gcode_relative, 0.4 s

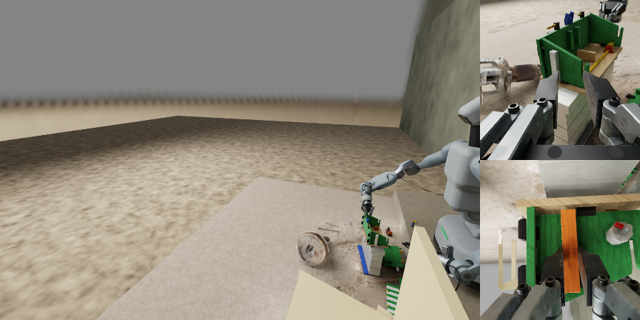R 470 -80 269, -15 85 -50, -99 -17 1, 14. L 289 286 342, 68 -71 -16, -73 -68 -6, 23. Camera 602 1836 1219, 44 -86 -28, -89 -45 0

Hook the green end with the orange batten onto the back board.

T1 G91 G1 X0.5 Y-1.1 Z-5.4 A0.1 B-0.1 C0.0 S0.0
T2 G91 G1 X0.0 Y0.0 Z0.0 A0.0 B0.0 C0.0 S22.8
